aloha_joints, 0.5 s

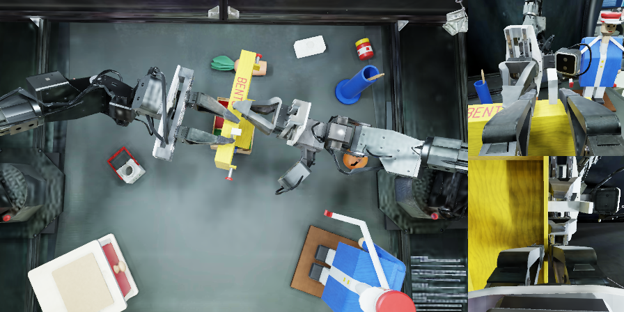R joints -20 -9 48 -9 -39 -82, 140 -29 257, 25 97 -2, 3 1 100, 4. L joints 31 0 32 62 -54 -49, 99 -12 273, -26 -96 -1, -96 26 2, 26. Camera -7 3 835, 11 -4 -99, -1 -100 4
[0.534, 0.006, 0.559, 1.089, -0.943, -0.860, 0.40, -0.351, -0.148, 0.834, -0.152, -0.681, -1.424, 0.06]

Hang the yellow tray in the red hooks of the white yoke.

[0.692, -0.100, 0.682, 1.202, -1.067, -0.905, 0.72, -0.084, -0.414, 0.562, -0.085, 0.105, -1.252, 0.00]
